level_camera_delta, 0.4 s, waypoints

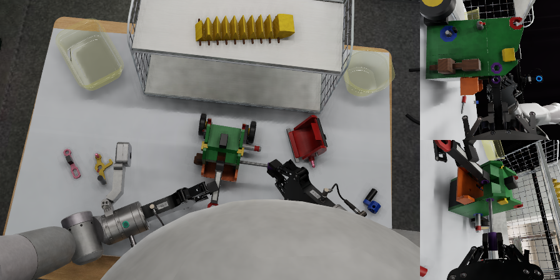R 126 929 253, -63 31 71, 8 -89 46, 12. L 2 935 217, 93 -2 36, 0 -100 -4, 11. Camera 1021, 0 95 32, 100 0 0

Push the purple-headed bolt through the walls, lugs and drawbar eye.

R500500500500500500488 L501500505500500500489
